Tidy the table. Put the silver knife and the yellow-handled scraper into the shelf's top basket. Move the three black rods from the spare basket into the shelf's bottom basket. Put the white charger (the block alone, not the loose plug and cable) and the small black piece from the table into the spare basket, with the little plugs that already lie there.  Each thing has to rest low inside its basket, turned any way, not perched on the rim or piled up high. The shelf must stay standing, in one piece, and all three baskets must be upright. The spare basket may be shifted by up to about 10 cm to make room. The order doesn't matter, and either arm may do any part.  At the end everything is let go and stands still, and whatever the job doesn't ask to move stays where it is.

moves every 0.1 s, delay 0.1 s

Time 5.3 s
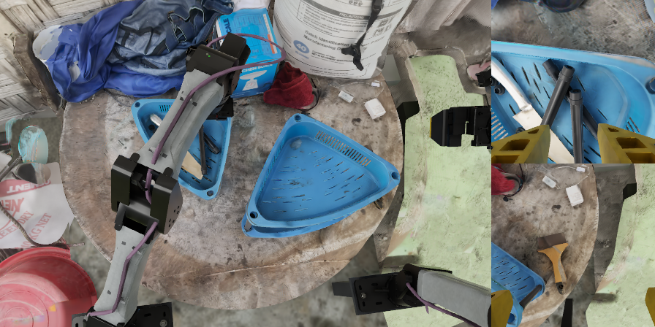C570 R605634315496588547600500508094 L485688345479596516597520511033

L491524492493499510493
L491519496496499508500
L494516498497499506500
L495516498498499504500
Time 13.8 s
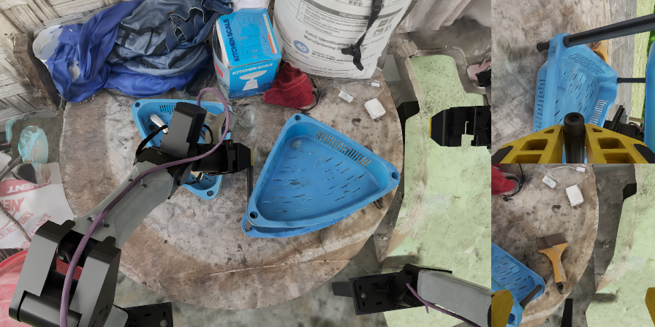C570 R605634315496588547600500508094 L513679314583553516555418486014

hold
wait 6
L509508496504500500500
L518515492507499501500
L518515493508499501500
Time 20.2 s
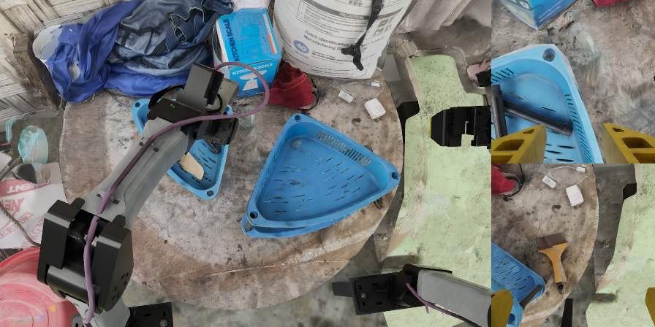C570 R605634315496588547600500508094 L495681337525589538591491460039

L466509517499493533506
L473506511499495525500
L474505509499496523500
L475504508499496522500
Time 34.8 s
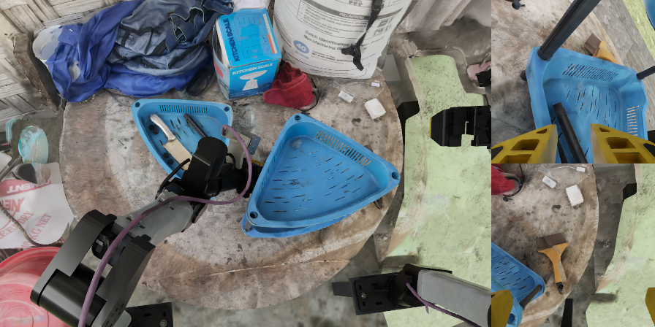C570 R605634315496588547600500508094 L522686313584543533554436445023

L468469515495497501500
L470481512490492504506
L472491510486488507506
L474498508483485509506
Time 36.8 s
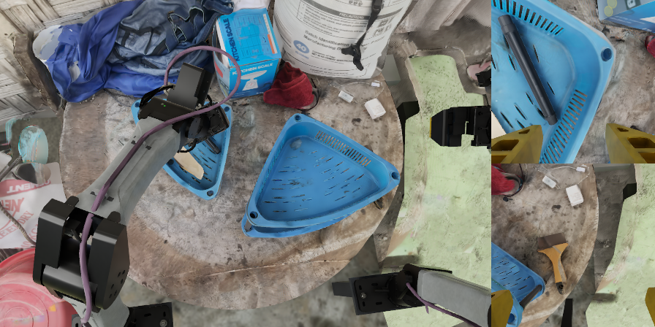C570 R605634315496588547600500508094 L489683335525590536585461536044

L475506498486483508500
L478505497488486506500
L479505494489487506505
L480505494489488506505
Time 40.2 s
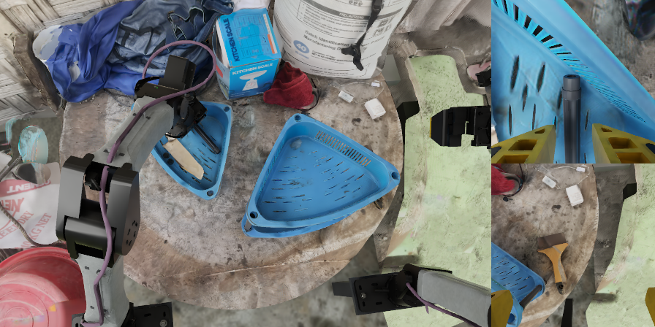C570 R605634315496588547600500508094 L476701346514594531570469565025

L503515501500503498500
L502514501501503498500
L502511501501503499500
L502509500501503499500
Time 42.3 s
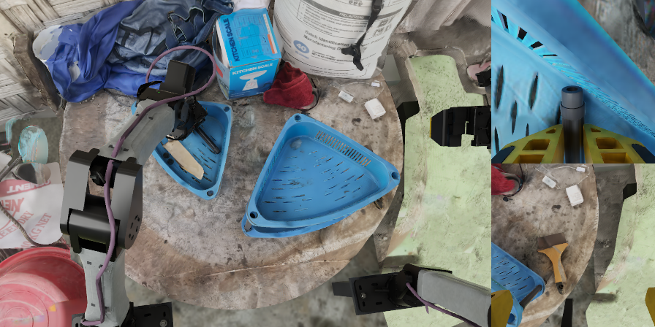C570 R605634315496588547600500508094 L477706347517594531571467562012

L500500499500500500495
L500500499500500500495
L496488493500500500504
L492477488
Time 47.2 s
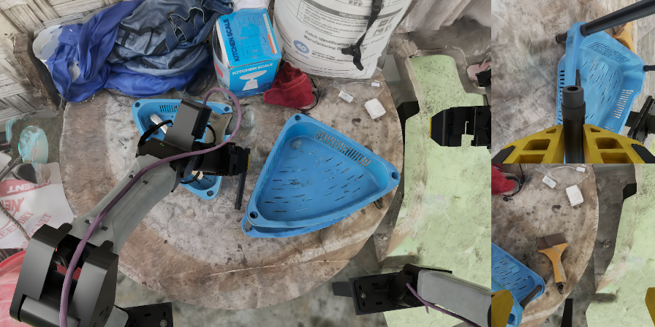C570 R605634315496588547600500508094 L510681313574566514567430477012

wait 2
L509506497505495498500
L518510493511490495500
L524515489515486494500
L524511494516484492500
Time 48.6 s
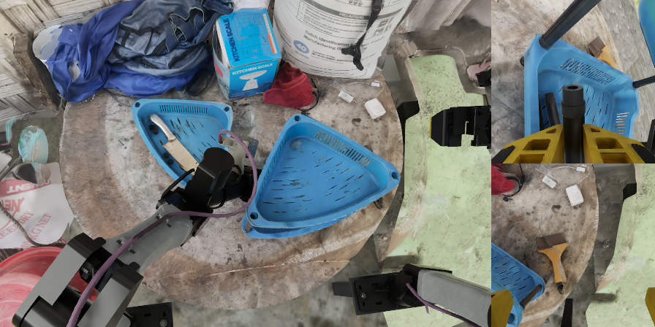C570 R605634315496588547600500508094 L524685308580545539560431458012

L504512495513511500500
L506511493515513500500
L504510494513512500500
L501509495509508500500
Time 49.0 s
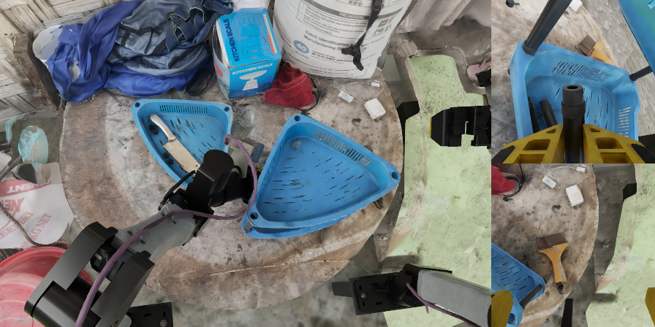C570 R605634315496588547600500508094 L526686308584541536554436445012

L499507496505505500500
L498508496502502500500
L497510496
L496512497
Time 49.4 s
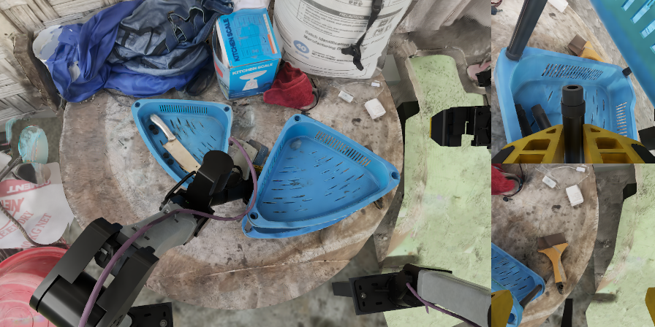C570 R605634315496588547600500508094 L527685307587538533550439438012

L495512497
L496511498
L497506499
L498505500
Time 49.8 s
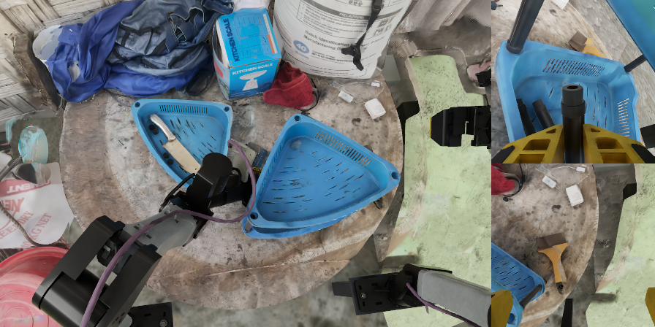C570 R605634315496588547600500508094 L527687306587538533550439438012

L497505500
L497505500
L497505500
L498505500
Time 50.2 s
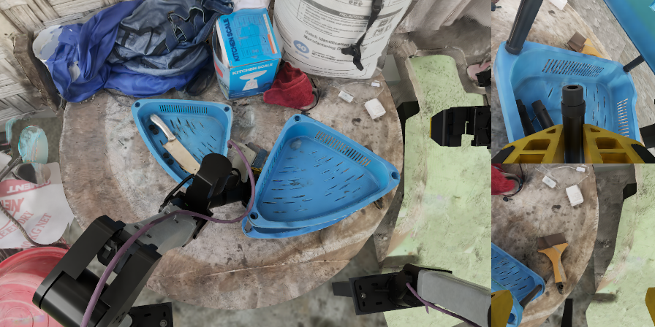C570 R605634315496588547600500508094 L527687306587537533549439437012

L498505500
L498505500
L498505500
L498504500
L498504500
L499504499
L499504499
L499504499
L499504499
L499504499
L499504499
L499503499
L499503499499500501514
L499503499499500501509
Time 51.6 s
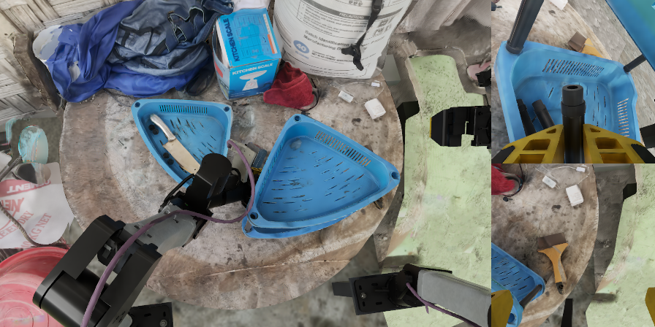C570 R605634315496588547600500508094 L527687306587538533550440438013

L500501500500500501505
L503493501
L503492501
L503492501
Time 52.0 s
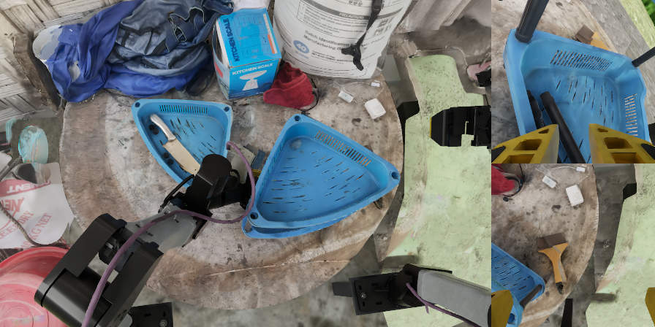C570 R605634315496588547600500508094 L526690306585540533552440439021

L503493501
L503493501
L503493501
L502493501
L502493501
L502493502
L502493501
L502493502
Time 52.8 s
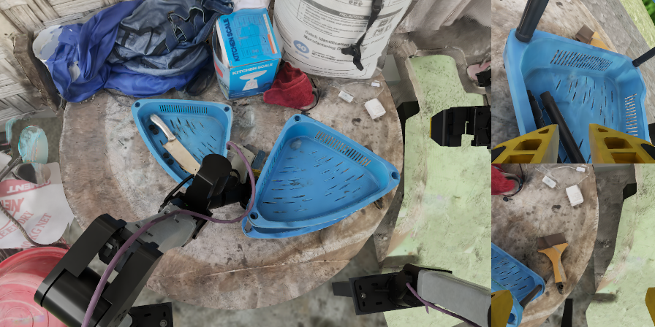C570 R605634315496588547600500508094 L526690306585541533552440439021

L502493501
L501494502
L501494502
L501494502
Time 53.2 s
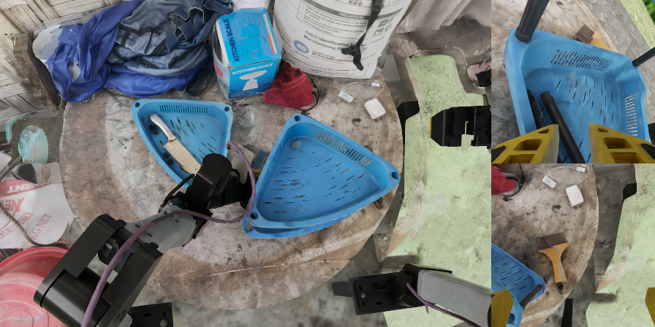C570 R605634315496588547600500508094 L526689306585541533552440440021

L502494501
L502494501
L502495501
L501497501
L501497501
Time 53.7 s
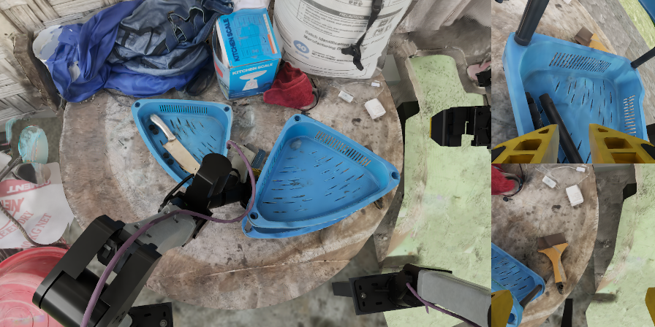C570 R605634315496588547600500508094 L526689306585540533552440439021

L501498501
hold
hold
hold
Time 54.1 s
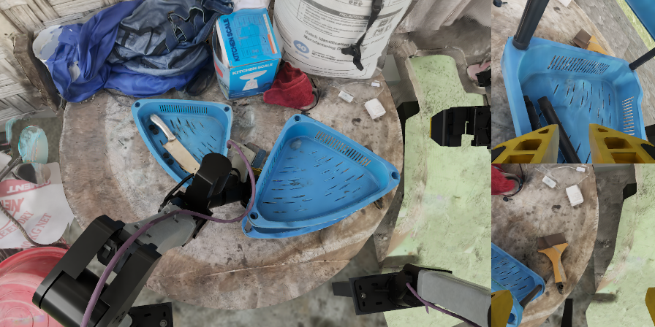C570 R605634315496588547600500508094 L526688306586539533551440438021

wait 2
L490493504
L480486508
L471478512
L466477512
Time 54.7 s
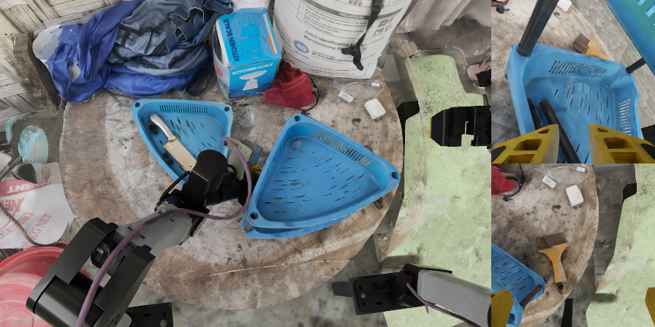C570 R605634315496588547600500508094 L523684308586537534551440438021

L465484510496498504506
L465493508493495507506
L466505508490490510506
L467512508488485513500
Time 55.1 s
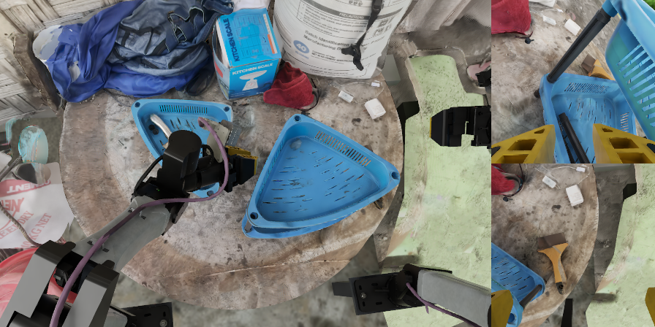C570 R605634315496588547600500508094 L513674315584537540554440441027

L468519509486481515500
L467520512486478516500
L465520514486476516500
L463520515486474516500
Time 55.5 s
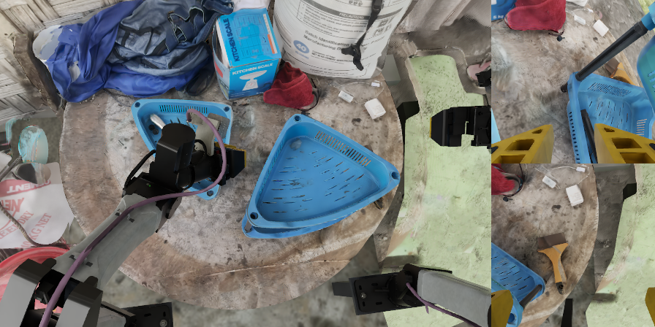C570 R605634315496588547600500508094 L506675318573549548568442455028

L461520514485473515507
L460519513485473515507
L460519513486473515505
L460519512486473516500
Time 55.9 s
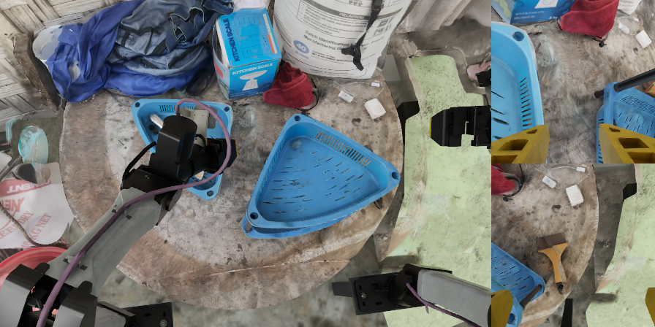C570 R605634315496588547600500508094 L498677323555561557582448477035

L459522511485472516500
L458526510484472517500
L458530508482472517505
L458531506482473517505
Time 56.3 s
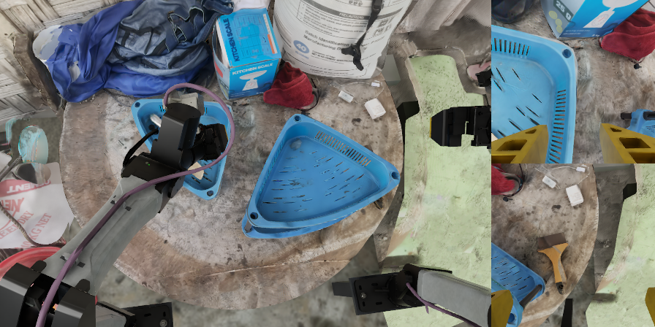C570 R605634315496588547600500508094 L489676330531571563590457504038

L457529505483473517505
L456527504483472518500
L455526504483472518500
L454526503483472518500
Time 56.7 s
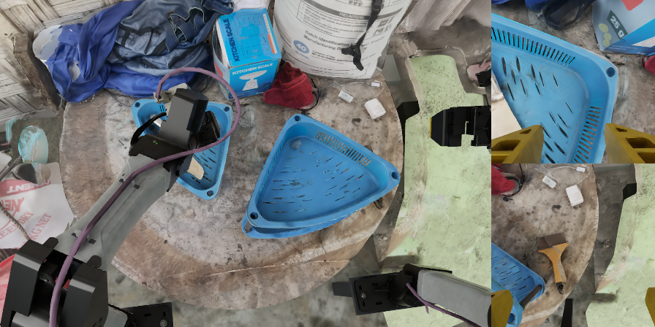C570 R605634315496588547600500508094 L482678334512579561591466526043

L462524496485479515500
L463524493485480514505
L466522492486482514505
L467520495487482514500
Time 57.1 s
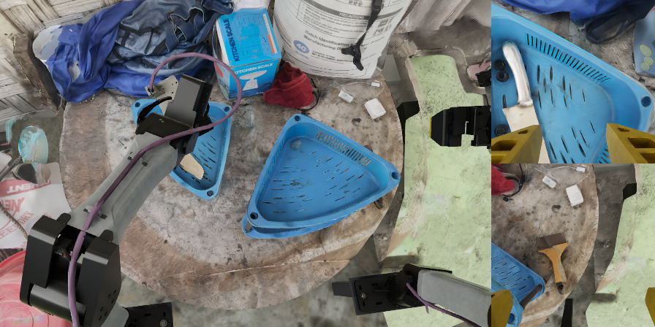C570 R605634315496588547600500508094 L475680338492584554586478547047

L471520492488486512500
L473520489488488512500
L474518489488489511500
L475517491489489511500
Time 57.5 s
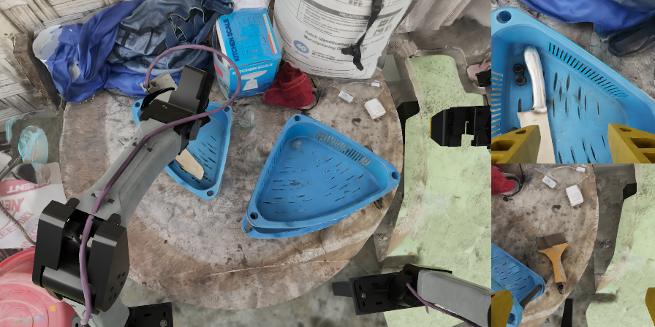C570 R605634315496588547600500508094 L472681340484585549582484555047

L475517492489489511500
L475518490489489511500
L475518490489489511500
L478517489490491510500
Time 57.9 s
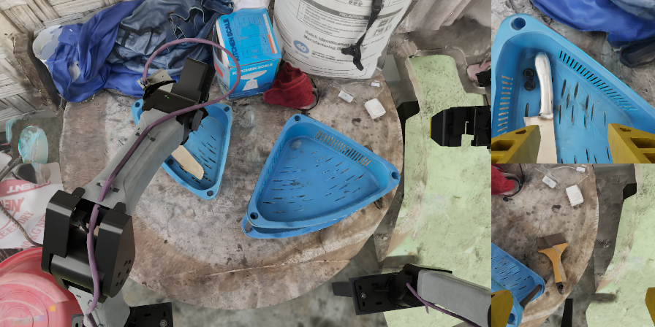C570 R605634315496588547600500508094 L469682341478586545578488562047

L480516488490494509500
L483515487491495509500
L484515487492496508500
L485515488492497508500
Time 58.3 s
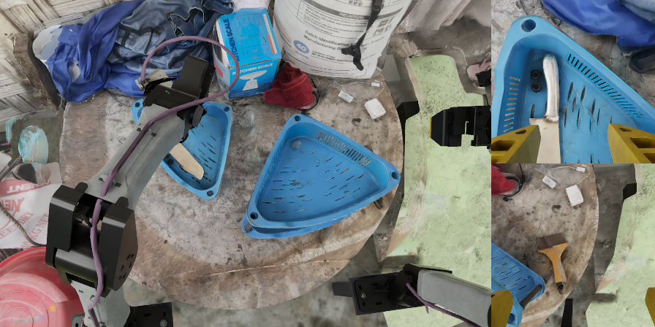C570 R605634315496588547600500508094 L467682341474587543575490565047

L486515488492497508500
L487514489493498507500
L490509492495498505500
L494503495497499503500
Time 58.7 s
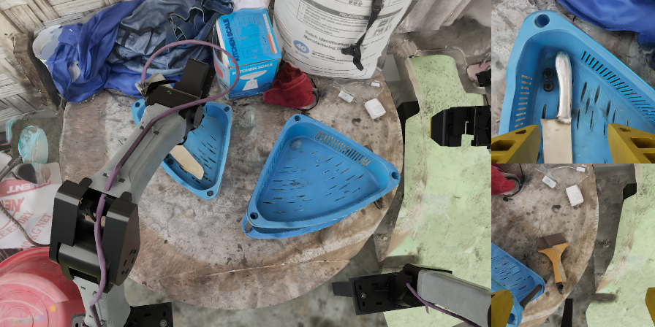C570 R605634315496588547600500508094 L465685339469587538574497567047

L497502497
L500501498
hold
hold
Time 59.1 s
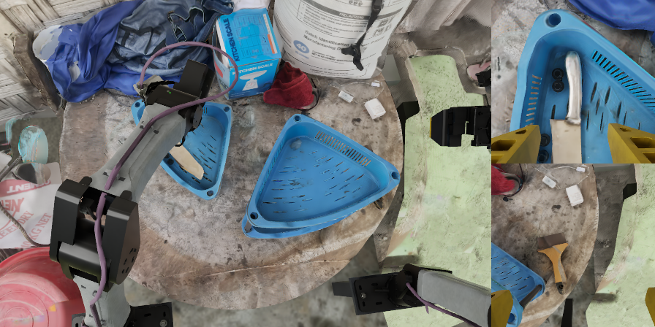C570 R605634315496588547600500508094 L463686338467587536574501567047

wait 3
L499511503498500502494
L497522506496500504494
L495530507495500505488
L494530508495500505490
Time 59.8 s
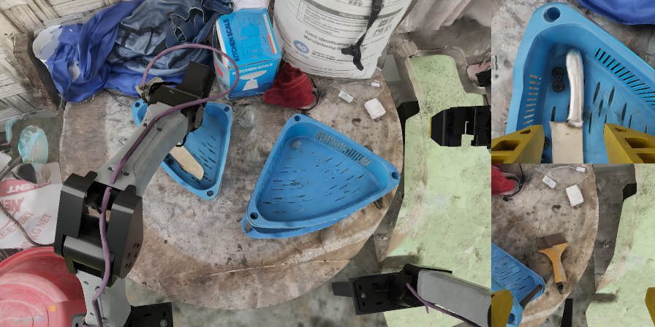C570 R605634315496588547600500508094 L463690338465588532574505568040

L495516508499500504494
L496511510
L497508510503501501500
L497511509
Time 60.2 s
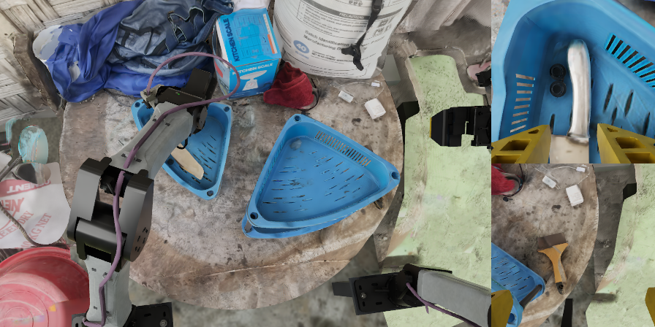C570 R605634315496588547600500508094 L462698339461588528573510568032

L496511506
L496513503
L497512501
L497513501
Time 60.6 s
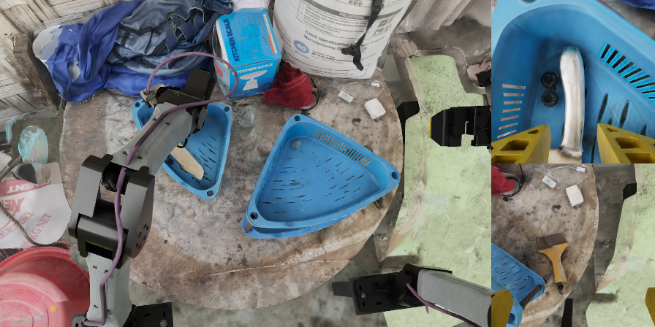C570 R605634315496588547600500508094 L461700341462587530572508569032

L497513501
L497514501
L496513500
L497510500
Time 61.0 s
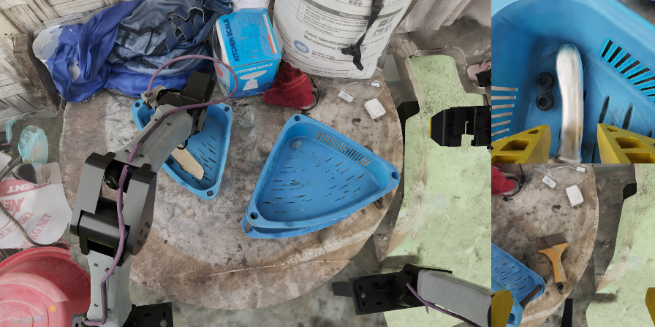C570 R605634315496588547600500508094 L461703341462587530572508568032

L497507500
L498505500
L498504500
L498504499
